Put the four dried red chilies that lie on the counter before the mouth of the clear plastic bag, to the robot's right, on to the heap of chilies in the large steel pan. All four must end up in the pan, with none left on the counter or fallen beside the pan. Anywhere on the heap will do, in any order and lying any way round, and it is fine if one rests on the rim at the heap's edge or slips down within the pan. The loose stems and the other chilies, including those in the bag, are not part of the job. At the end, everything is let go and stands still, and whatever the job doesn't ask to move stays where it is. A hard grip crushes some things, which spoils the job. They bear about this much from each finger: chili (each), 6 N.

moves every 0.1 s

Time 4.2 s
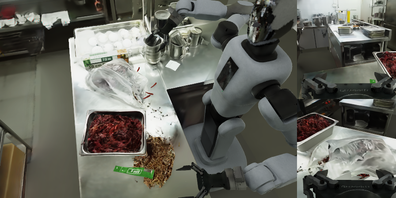C554 R505712501436558450438500579102e642674536 L525711301404528499499501600102e680718329

R504506498501502499460
R507512496501504499460
R515526490502505496460e516481491
R521536487504506493460e517471492
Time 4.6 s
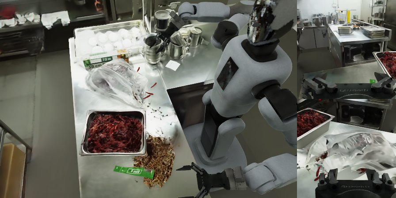C554 R508719500435562457444499583054e645671534 L525711301404528499499501600102e680718329

R528551479507500488464
R529560474508495486476
R521558473508489488490
R515553473507484489500e456484529
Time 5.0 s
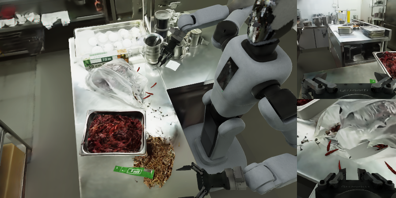C554 R517742491450577460436499577024e640664539 L525711301404528499499501600102e680718329

R505543479505484492500e452490528
R499535484504486495500
R497523490502491498500
R497514493501494499500
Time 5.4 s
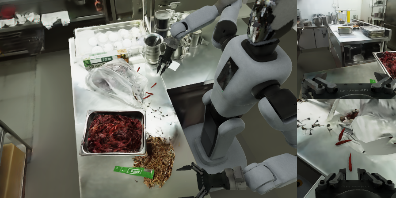C554 R518754485462581456424500565024e625661547 L525711301404528499499501600102e680718329

R498507498
R498502499
R499501500
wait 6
R499504500
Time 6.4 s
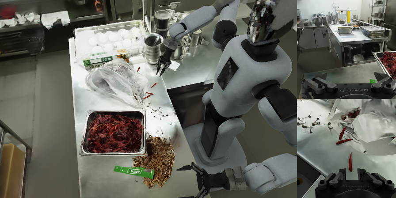C554 R517756484463582456423500564024e622661548 L525711301404528499499501600102e680718329

R498508499499500501500
R497517496497499502500
R496525495496499503500
R495526494496499502500e488513503
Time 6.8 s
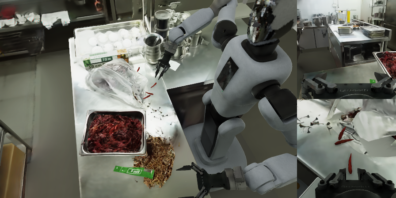C554 R515763482461578452422500563024e618663549 L525711301404528499499501600102e680718329

R495524493497499502500e487513503
R494515493
R498510495
R498504497
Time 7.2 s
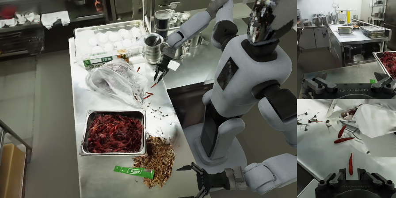C554 R513769480460576450422499562024e614666550 L525711301404528499499501600102e680718329

hold
hold
hold
R500501499499500500500
R499502498498499500500
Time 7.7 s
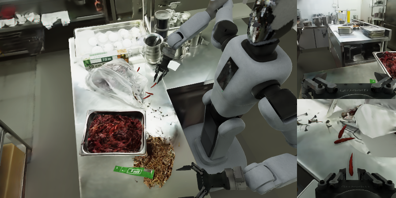C554 R513769479460576449421500562024e613666550 L525711301404528499499501600102e680718329

R499503499
R499503499
R499503498
R498503497
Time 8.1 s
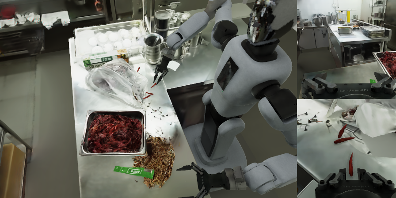C554 R512770479460576448421500561024e611666550 L525711301404528499499501600102e680718329

R498503497
R499503498
R499503498
R499503498
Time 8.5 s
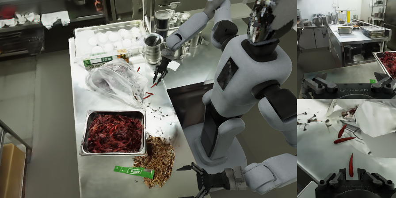C554 R512772478460576448421500561024e609666551 L525711301404528499499501600102e680718329

R498502498
R498503498
R498503498
R499503498
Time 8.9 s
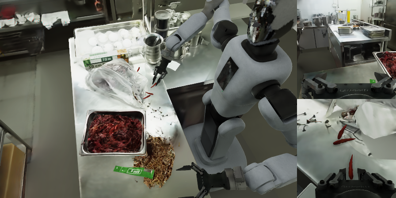C554 R511772477460575448421500561024e607667551 L525711301404528499499501600102e680718329

R500500500
R500500500
hold
hold
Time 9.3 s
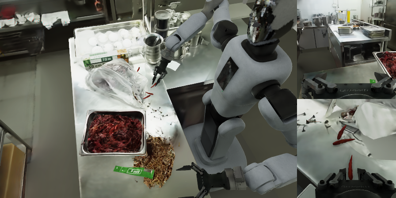C554 R510772477460576448421500561024e607667551 L525711301404528499499501600102e680718329

hold
R501500500500500500484
R501501500500500500484
R500501500500500500490
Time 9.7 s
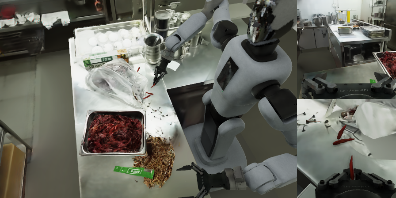C554 R511772477460576448421500561009e607667551 L525711301404528499499501600102e680718329

hold
R503495503
R505489507
R506477502
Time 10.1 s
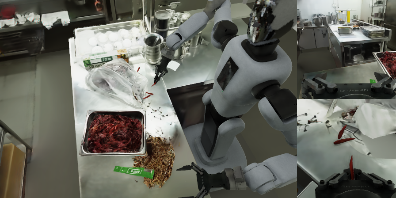C554 R512769478460576448421501561008e611666550 L525711301404528499499501600102e680718329

R505468495
R501472487
R497482483
R497491489
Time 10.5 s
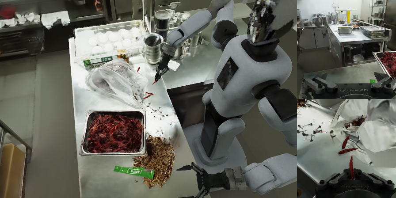C554 R512761474460576448421501562008e615666549 L525711301404528499499501600102e680718329

R498495495
hold
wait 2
R497496492
R495492486499499501500
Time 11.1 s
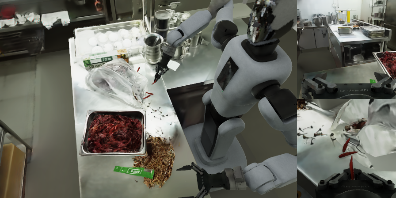C554 R511759472460575448421500561008e613667550 L525711301404528499499501600102e680718329

R490485472
R487482463
R481477448
R477476440500497500500e427489506
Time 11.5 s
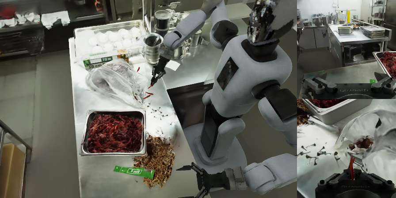C554 R504752456460575448422501562008e598667551 L525711301404528499499501600102e680718329

R474476436501496500500e410479499
R473479437501496501500
R472481437501497501500
R468483439502497501500
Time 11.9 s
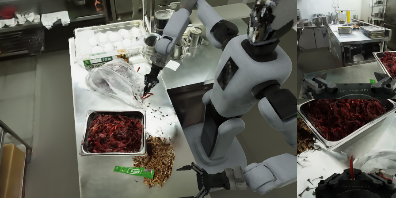C554 R493743430462576447420502560008e561656545 L525711301404528499499501600102e680718329

R465483440502497502500
R462484440
R462487441500498501500
R460488441
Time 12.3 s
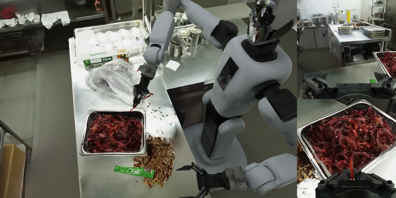C554 R479737405463576446418501558008e532646525 L525711301404528499499501600102e680718329

R458491444e453481440
R458493445501499501500e460482439
R460498454
R463501460
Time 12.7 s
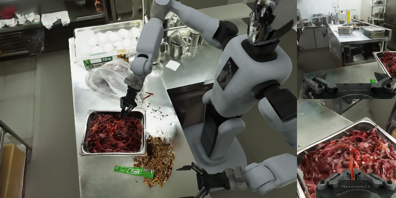C554 R464735384463576446418500557008e517641503 L525711301404528499499501600102e680718329

R473509471
R479513477
R487514488e492500479
R493512494e496497486
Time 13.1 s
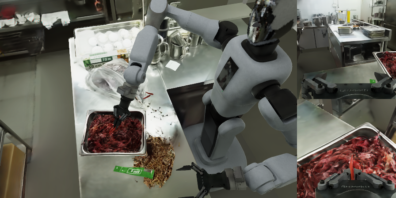C554 R457739375463576446418500557008e512643493 L525711301404528499499501600102e680718329

R496507500
R498502500
hold
hold
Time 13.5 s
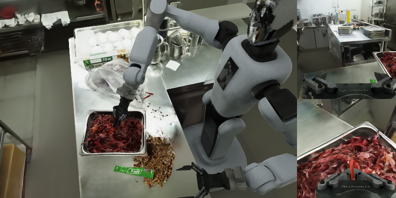C554 R457740375463576447418500557008e512642491 L525711301404528499499501600102e680718329

R500500500500500500516
R500500500500500500516
R500500500500500500511
hold
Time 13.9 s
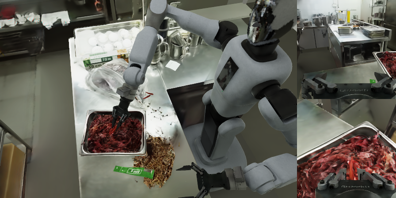C554 R457740375463576447418500557023e512642492 L525711301404528499499501600102e680718329

R501494503
R503488506e505486505
R513484520499502500500e512483520
R521483532499503500500
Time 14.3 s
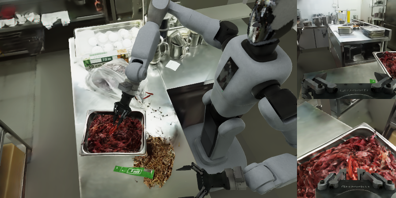C554 R459735381462575447419500559023e515638497 L525711301404528499499501600102e680718329

R533491547499506500500
R540496555499508501500
R547505558499509500500
R546508557499509500500
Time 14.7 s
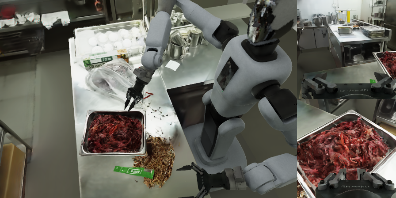C554 R473735404453574451427499569023e528639519 L525711301404528499499501600102e680718329

R547513556498510500500
R545515556498511500500
R546520555498511500500
R544521554498511501500
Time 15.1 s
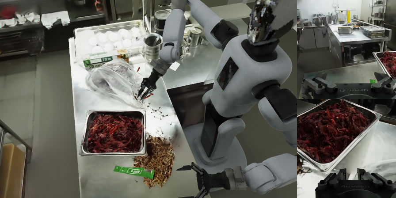C554 R489741427444571458439499579023e550649539 L525711301404528499499501600102e680718329

R545526554498511499500
R543529553498511499500
R537530548499509499500
R533531542498508498500
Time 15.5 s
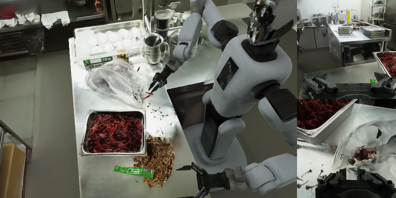C554 R504752448438570464449499586023e582664551 L525711301404528499499501600102e680718329

R522529532499506499500
R515529526500504499500e523497501
R505522514e498494500
R499517508
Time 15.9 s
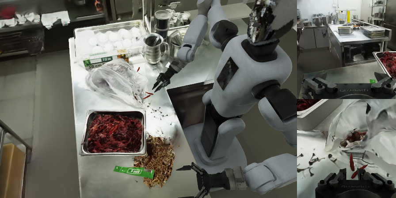C554 R509761456437570466453500588023e593665552 L525711301404528499499501600102e680718329

R498508502
R499503502
hold
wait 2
R497502499
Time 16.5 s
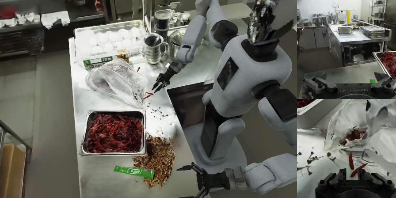C554 R508763456437570466453500588023e588664552 L525711301404528499499501600102e680718329

R494504498
R490510496500501499500
R486514494
R486515493
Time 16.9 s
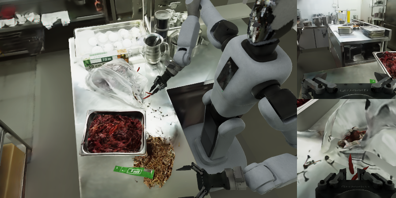C554 R503767454437570467455502589023e571660549 L525711301404528499499501600102e680718329

R488516494
R492514496
R493511497
R495507498
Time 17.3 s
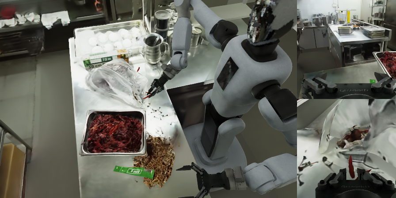C554 R500771452437570467454501589023e554656543 L525711301404528499499501600102e680718329

R497505498
R499502499
R499501500
hold
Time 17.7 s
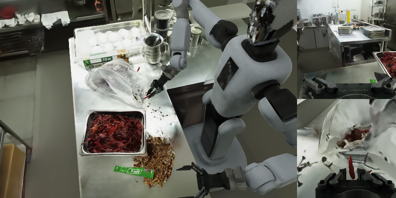C554 R499772452437571467454501589023e552656542 L525711301404528499499501600102e680718329

hold
hold
hold
R501500500500501500486
R501500500500501500486
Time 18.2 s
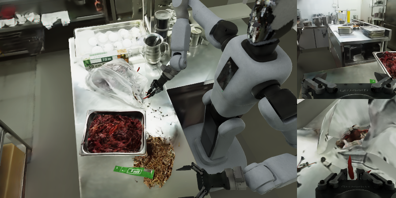C554 R499772452437570468455501589015e552656542 L525711301404528499499501600102e680718329

R501500499500500500490
hold
R504496501
R508491504
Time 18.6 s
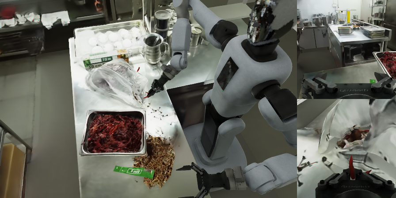C554 R499772452437570467454500589010e552656542 L525711301404528499499501600102e680718329

R510480501
R510470495
R503471488
R497479486
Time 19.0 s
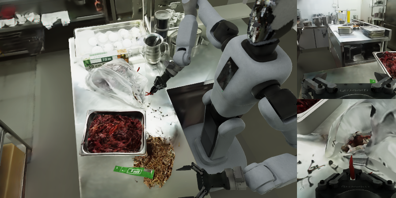C554 R503762450437571468455501589010e566658548 L525711301404528499499501600102e680718329

R496489492
R498496497
hold
hold
R497495496
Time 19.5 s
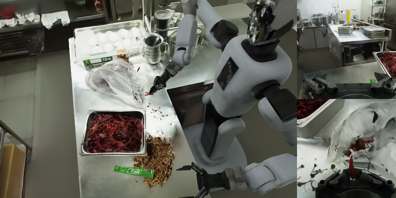C554 R502760449437571468455501589010e564657547 L525711301404528499499501600102e680718329

R495491492
R491483481
R488478473
R483472459
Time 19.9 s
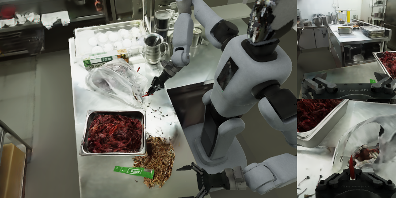C554 R499755443437571468456501590010e555653543 L525711301404528499499501600102e680718329

R479469451
R476469445500499502500
R474471444
R472475442
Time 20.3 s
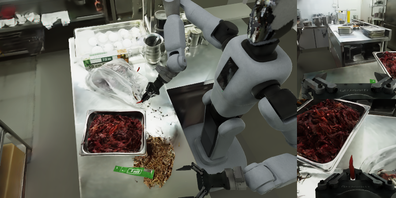C554 R489743419437571469456501590010e529644522 L525711301404528499499501600102e680718329

R470476442
R469481442500501501500
R469484441
R471489444e475504449
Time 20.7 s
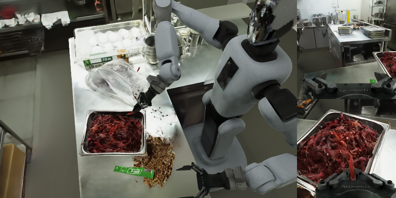C554 R479736399437571469457501590010e516641502 L525711301404528499499501600102e680718329

R472493448e480508453
R477501456
R479504461500501501500
R485511472
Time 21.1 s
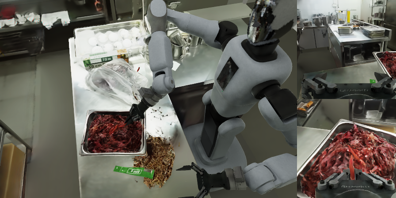C554 R470736378436571469457500590010e509644484 L525711301404528499499501600102e680718329

R489513479
R493513489
R496510495
R498506499
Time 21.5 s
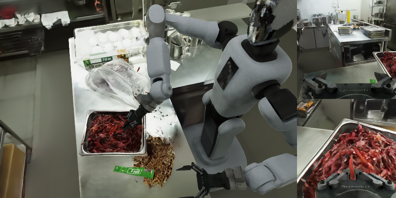C554 R467740374436571469457500590010e508647478 L525711301404528499499501600102e680718329

R500503500
hold
hold
R500501500500501500514
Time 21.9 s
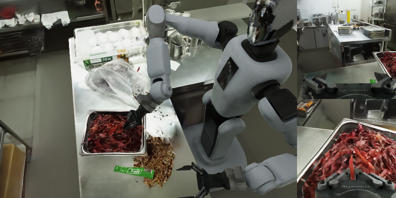C554 R467741374436571469457500590011e508647478 L525711301404528499499501600102e680718329

R500501500500501500514
R499500501500500500511
hold
R501495504
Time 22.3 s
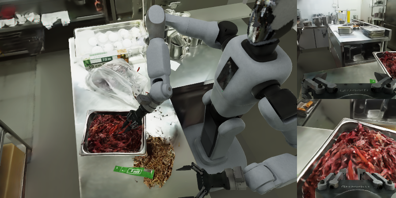C554 R467741374436571470457500590024e508647480 L525711301404528499499501600102e680718329

R503490507500499500500
R509491519502491497500
R515493529503485495500
R515497539505480494500
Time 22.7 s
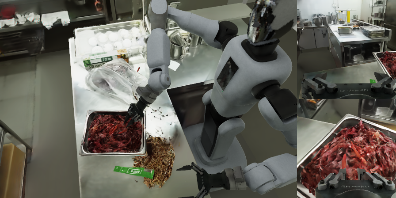C554 R472738382446575462442500582024e512642492 L525711301404528499499501600102e680718329

R519501539506475492500
R516502541507476492500
R514502538508476493500
R512502535509475494500
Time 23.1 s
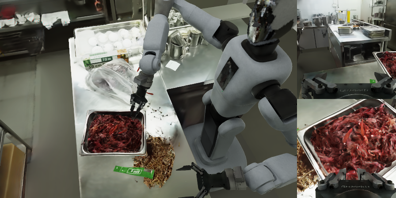C554 R481740397472585455415500552024e521636509 L525711301404528499499501600102e680718329

R509501534510475495500
R508501532510475497500e509469494
R508502530510475498500e506463484
R509503532512475499500
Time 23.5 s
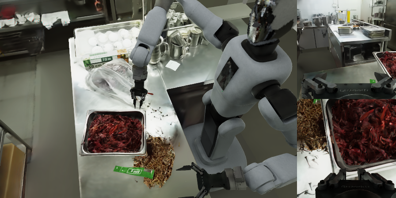C554 R487741410494592461401500515024e525625507 L525711301404528499499501600102e680718329

R509502530511475499500
R510502528511474500500e503471476
R510503528511474502500e503471474
R511503530512474503500
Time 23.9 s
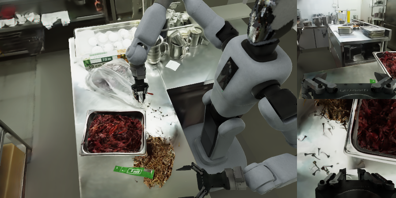C554 R491742422505597477403499475024e526615499 L525711301404528499499501600102e680718329

R512503530511474503500
R514503529510473504500
R516504529510473505500
R518505530509473506500
